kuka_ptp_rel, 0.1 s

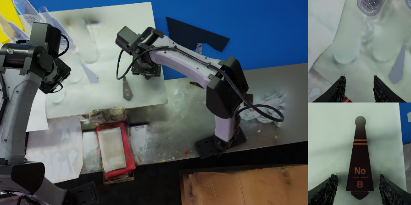R joints 31 112 96 -69 9 57, 347 -128 113, 15 -8 -99, -45 -89 1, 55. L joints -26 110 115 -83 -16 -55, 377 180 216, 29 17 -94, 50 -87 0, 37. Camera 15 -11 851, 27 -12 -96, -35 -93 2

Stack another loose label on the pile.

R: PTP_REL {A1 0.03, A2 -0.04, A3 -0.09, A4 0.04, A5 0.00, A6 0.03}
R: GRIP(56.0)
L: GRIP(37.6)
